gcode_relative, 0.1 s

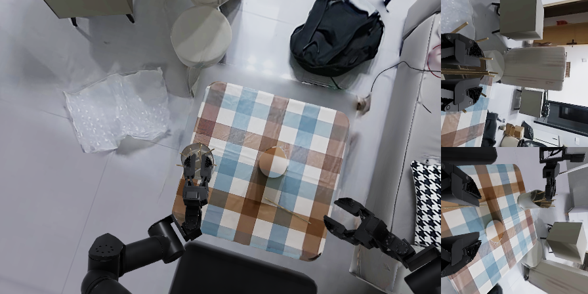R 385 -155 283, 28 71 -64, 93 -37 0, 48. L 436 305 205, 93 22 -29, 24 -97 6, 21. Camera 289 194 1520, 15 4 -99, 28 -96 1

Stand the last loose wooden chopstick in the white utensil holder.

T1 G91 G1 X0.0 Y0.0 Z0.0 A0.0 B0.0 C0.0 S49.1
T2 G91 G1 X-8.6 Y-2.2 Z11.6 A-0.1 B-0.1 C0.0 S21.9
